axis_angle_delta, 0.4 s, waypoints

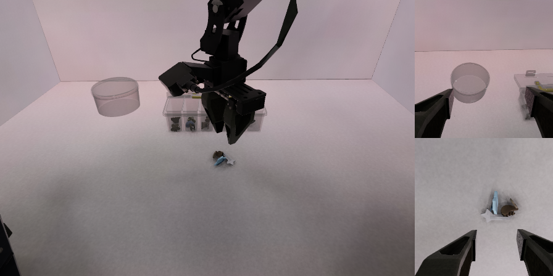R 277 -17 83, 0 0 -100, 85 53 0, 36. L 270 268 335, 90 -12 -42, -9 -99 10, 69. Camera -101 11 337, 81 1 -59, 1 -100 -1

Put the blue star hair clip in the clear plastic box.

right position: -1.8 1.7 -3.0; rotation: -0.27 0.18 0.95 1.0; gripper: 3.7
left position: 0.0 0.0 0.0; rotation: 0.94 -0.22 -0.26 0.1
